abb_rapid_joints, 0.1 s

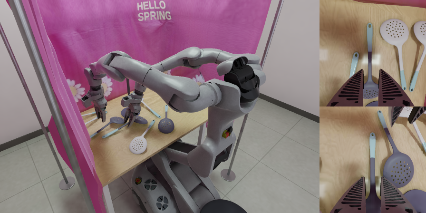R joints 10 7 -119 -57 75 -39 28, 555 193 40, 13 35 -93, 99 -7 11, 43. L joints -31 28 155 -62 122 -12 55, 630 335 108, 9 -1 -100, 99 12 9, 42. Camera -391 696 897, 63 -53 -57, -64 -77 0
T_ROB_R: MoveAbsJ [9.5,7.1,-119.1,-57.2,75.2,-38.7,27.9], vmax, fine, tool0;
T_ROB_R: g_MoveTo 42.6;
T_ROB_L: MoveAbsJ [-30.9,28.1,155.0,-62.3,122.0,-11.7,55.5], vmax, fine, tool0;
T_ROB_L: g_MoveTo 42.4;

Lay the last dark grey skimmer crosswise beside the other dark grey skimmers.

T_ROB_R: MoveAbsJ [11.3,5.5,-118.9,-59.9,75.3,-38.7,28.3], vmax, fine, tool0;
T_ROB_R: g_MoveTo 43.8;
T_ROB_L: g_MoveTo 43.8;
